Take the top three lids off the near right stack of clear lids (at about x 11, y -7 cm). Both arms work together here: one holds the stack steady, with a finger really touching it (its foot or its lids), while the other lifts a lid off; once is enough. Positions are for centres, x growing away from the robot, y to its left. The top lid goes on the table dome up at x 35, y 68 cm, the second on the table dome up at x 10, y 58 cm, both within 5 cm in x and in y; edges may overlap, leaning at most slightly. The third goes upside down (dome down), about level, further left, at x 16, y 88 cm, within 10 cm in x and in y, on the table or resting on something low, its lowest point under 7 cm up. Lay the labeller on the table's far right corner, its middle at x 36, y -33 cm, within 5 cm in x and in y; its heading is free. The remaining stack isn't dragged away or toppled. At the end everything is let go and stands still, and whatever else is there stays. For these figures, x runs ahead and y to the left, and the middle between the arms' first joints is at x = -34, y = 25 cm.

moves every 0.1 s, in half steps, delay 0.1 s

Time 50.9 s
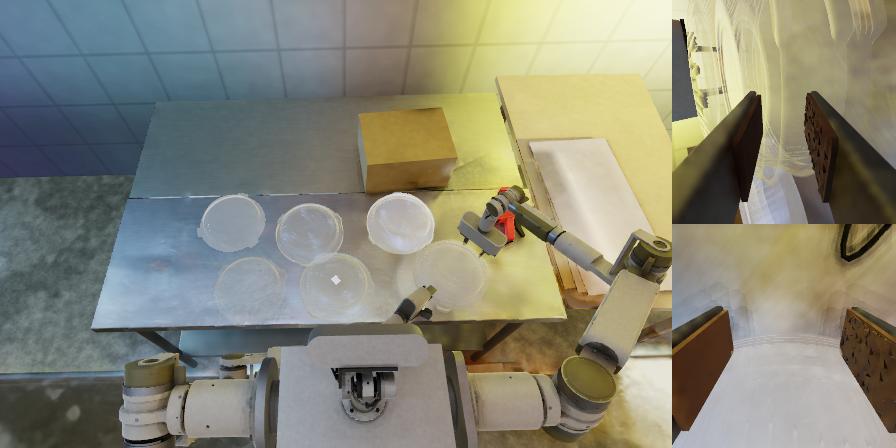C560 R612825411508599508569500428058 L569814370567538564473592473024

L493490497523500481492
L485484490520500482492
L488492491511500489500
L494500498503500499483
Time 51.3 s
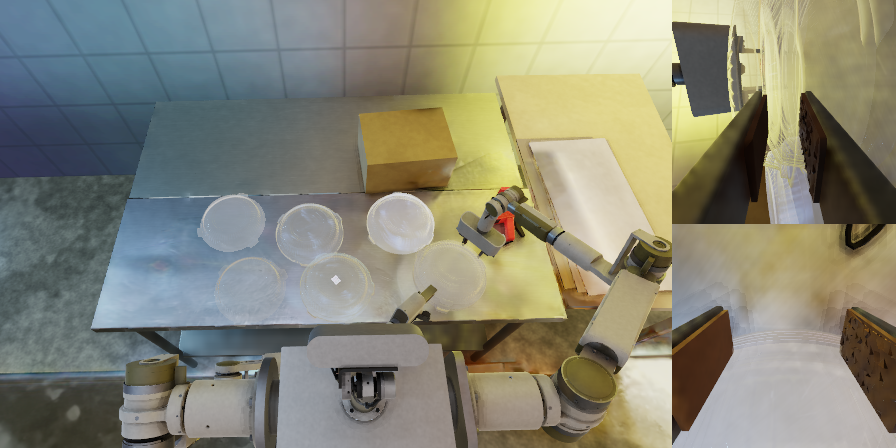C560 R611825410507599507569500427058 L568811369571521568485598485017

L500498500500500500483
L501494498
L499490497
R498500499 L495482496
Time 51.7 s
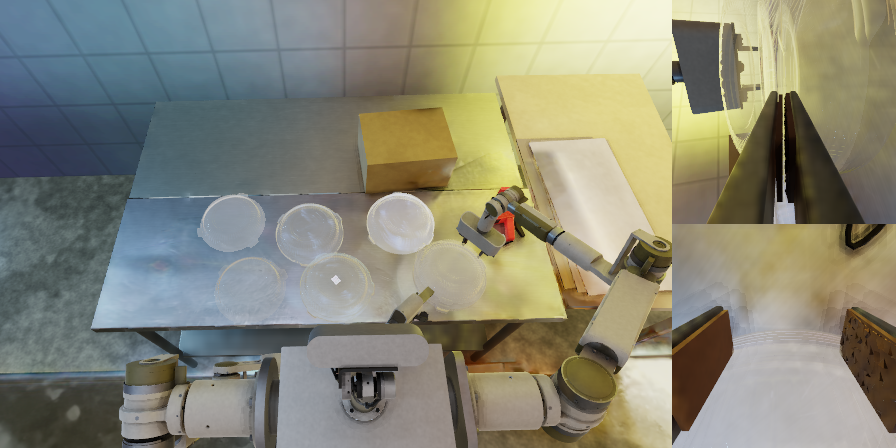C560 R611825410507599507569500427058 L568811368571521568485598485000

L494476493
R499500497 L498482495
L495482496
L493476495
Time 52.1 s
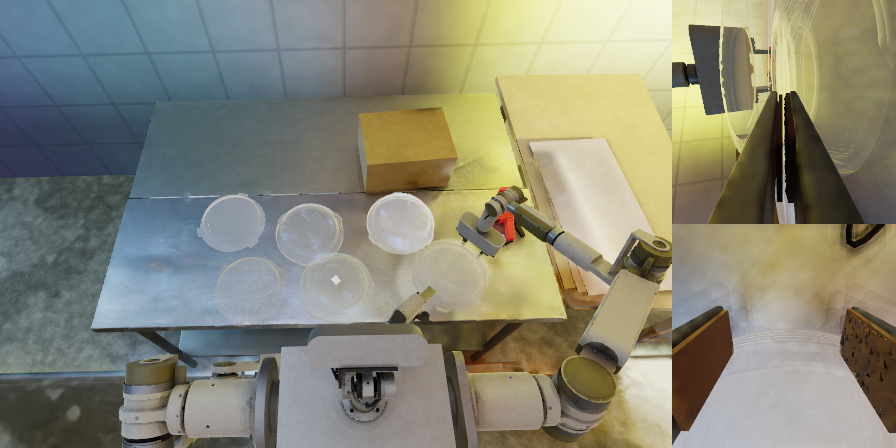C560 R611825410508599508569500428058 L567806367571521568485598486000

L494472493
R498500499 L494474493501500498500
L495482496
L493482495
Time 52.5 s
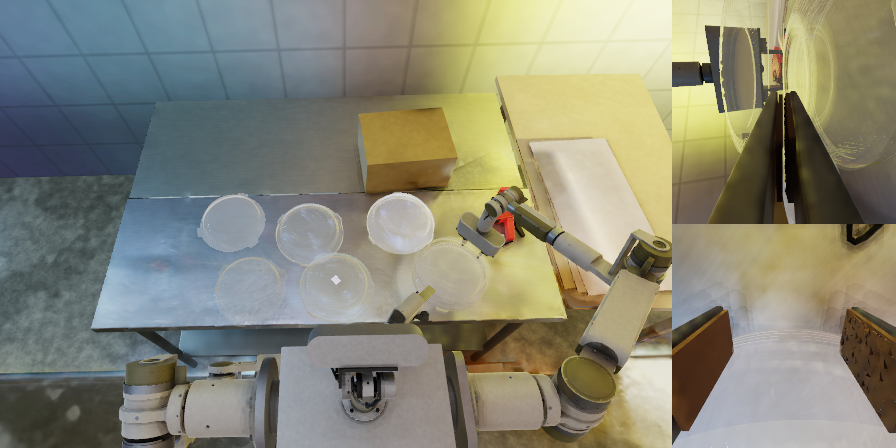C560 R610825410507599508569500427058 L566801366571520568486598486000

L492476493
L492474493501500498500
R498500499 L492474493
L492474493
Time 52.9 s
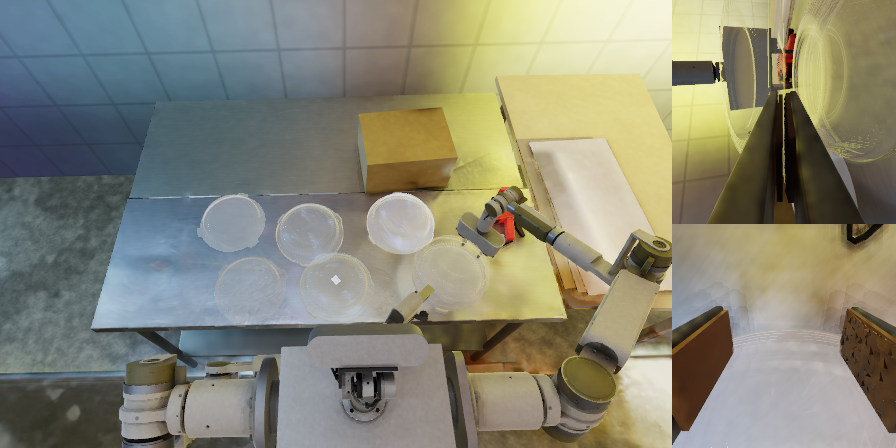C560 R610825410507599507569500427058 L564796364571519568486598487000

L492472493503500499500
L494478493
R506474507 L471454512511498511500
R514446512 L447422530521494523500
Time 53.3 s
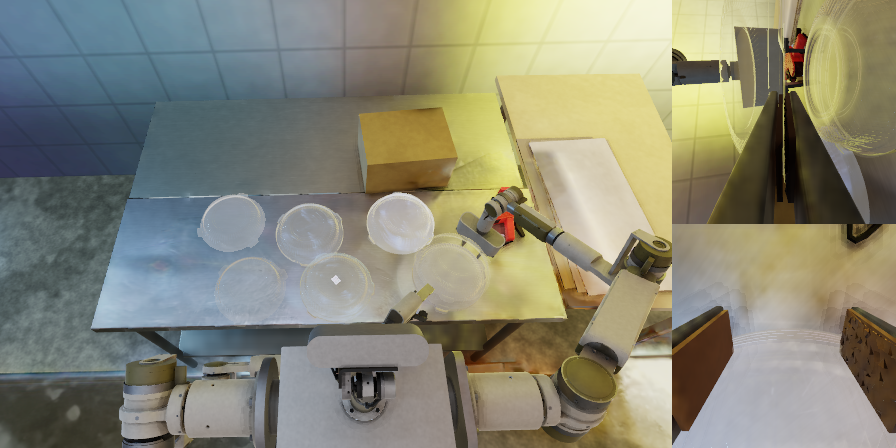C560 R610823409507600507569500427058 L561789364570519569483598490000

R512434513 L434416542524492527500
R507434509 L428422545523494529500
R505434509 L422430549523494529500
R505434509 L420434550524494527500
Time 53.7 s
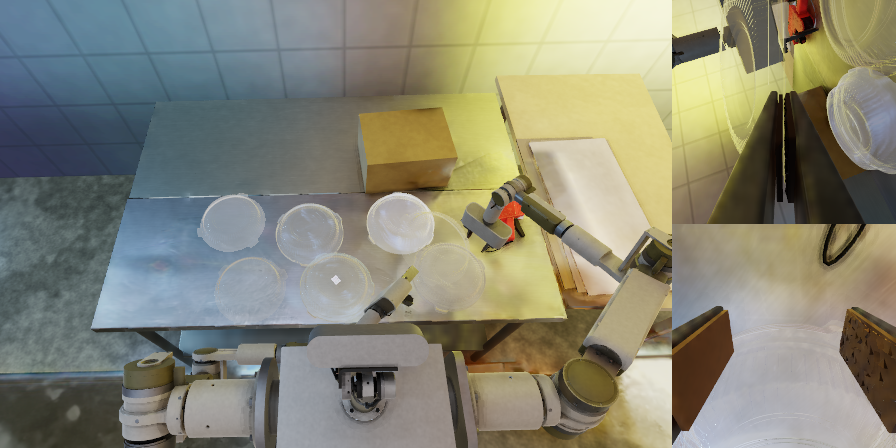C560 R612810411507600507568500427058 L546772374561520576462592506000

R505434509 L417436551524492527500
R505434509 L417436551523492529500
R505434509 L419436552523494529500
R505434509 L416436553524494527500
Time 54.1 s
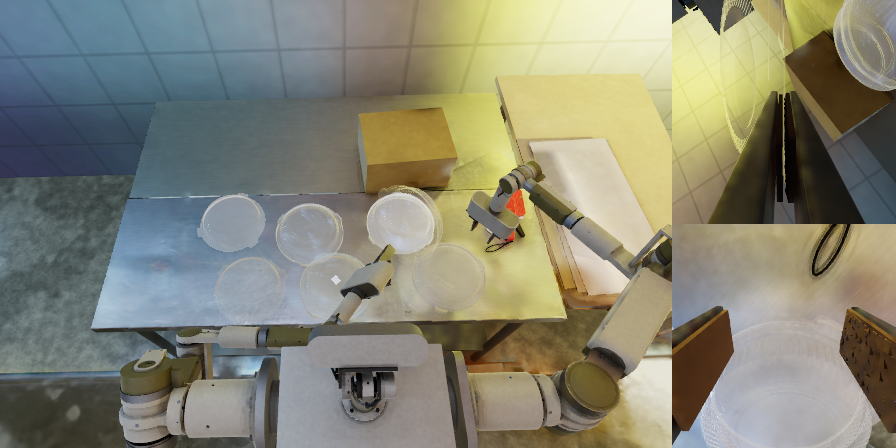C560 R613797412507600507568500427058 L528759385553519583443580519000

R505432509 L416436553525492529500
R505432509 L416436553525492529500
R505434509 L417434551524492527500
R504434506 L415436552525492529500
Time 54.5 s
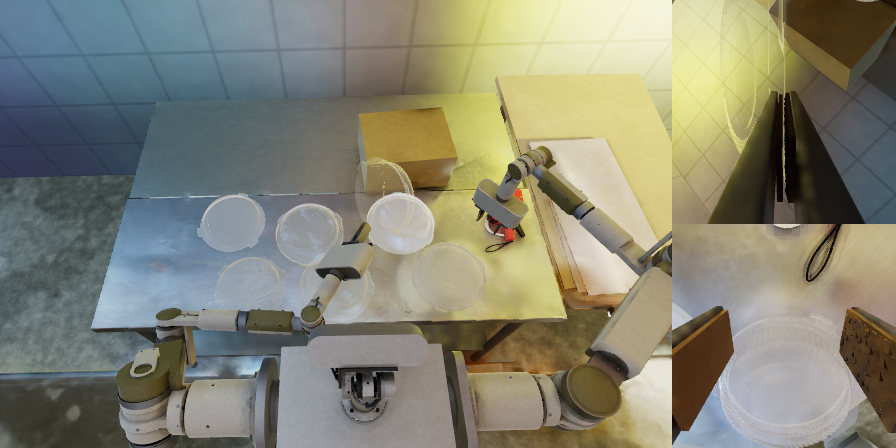C560 R614783413507600507569500427058 L511746396545514588426561528000

R502462505 L451462530515496517500
R501488503 L486490509
hold
hold
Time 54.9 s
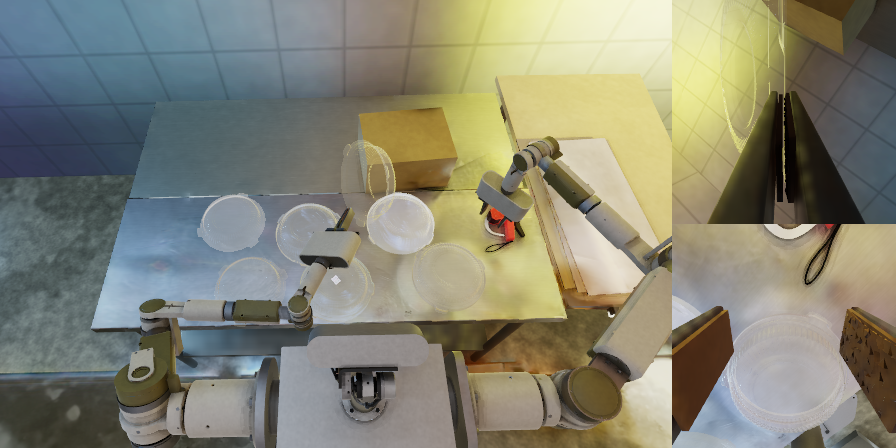C560 R615778414507599507569500427058 L504741400541511590421553530000

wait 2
L493502506500498500500
L472510521505494504500
L441520539511486511500
L409534556513480516500
L383542565517476522500
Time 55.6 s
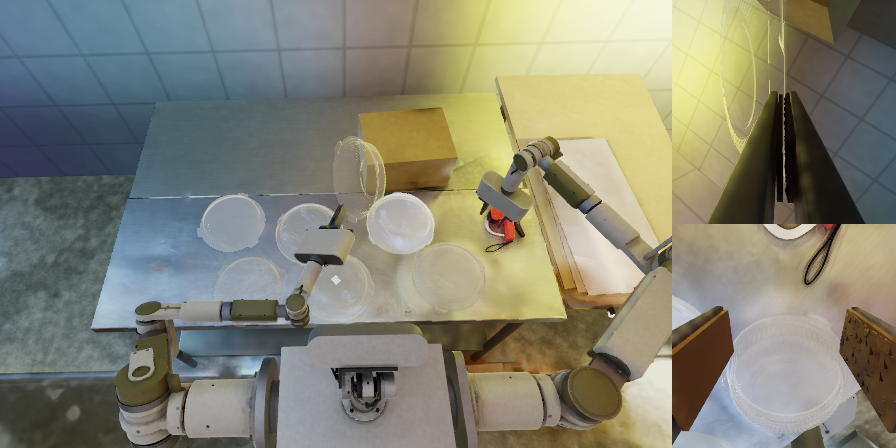C560 R615778414507599507569500427058 L493745407533507594415546526000

L356550569523472529500
L337556564525470536500
L320560553526470543500
L308562538527472550500
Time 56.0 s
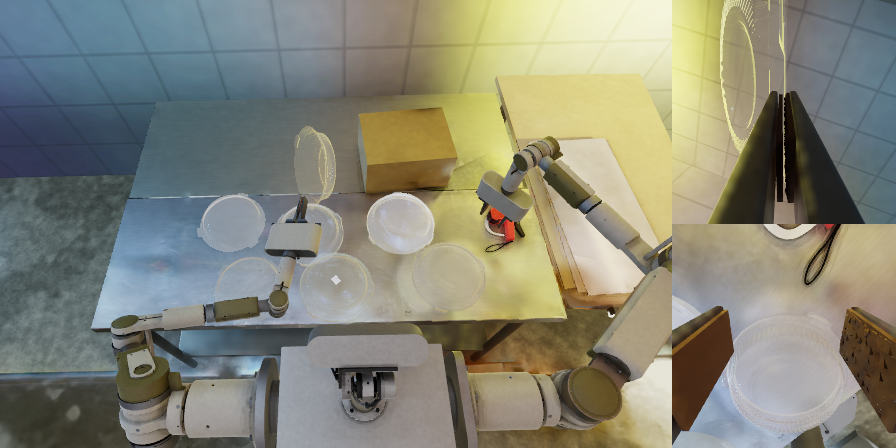C560 R615778414507599507569500427058 L461755420513495599403519514000

L301564519528474559500
L302564500526480564500
L307566483522484569500
L311568466518490574500
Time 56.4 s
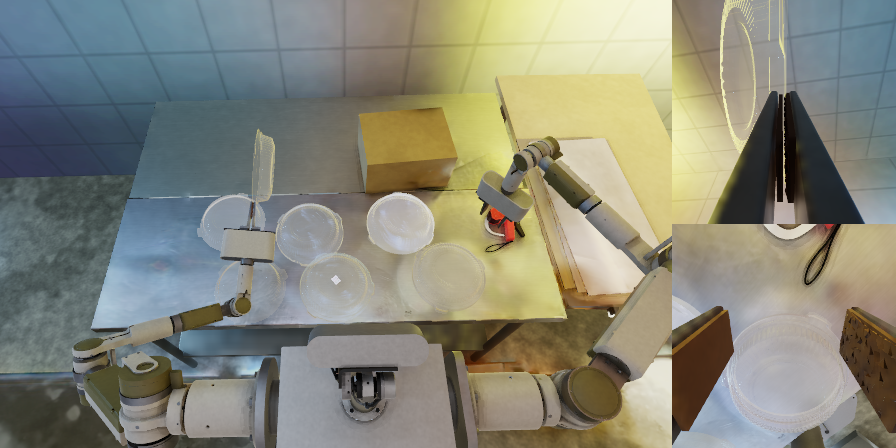C560 R615778414507599507569500427058 L420768421504478597404473498000

L322572448515496577500
L330574434509500579500
L340574421504504577500
L344572412498508575500
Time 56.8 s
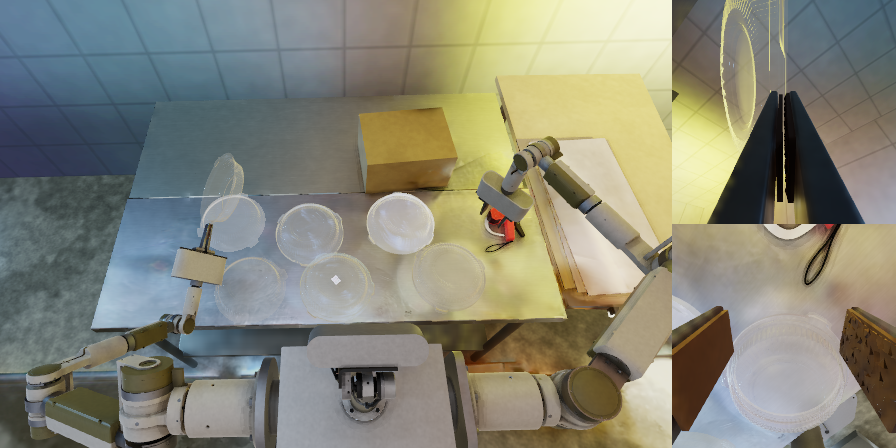C560 R615778414507599507569500427058 L385782408518476595434425494000

L350570406493512572500
L356566402488512568500
L365556401486512561500
L379546404486514552500
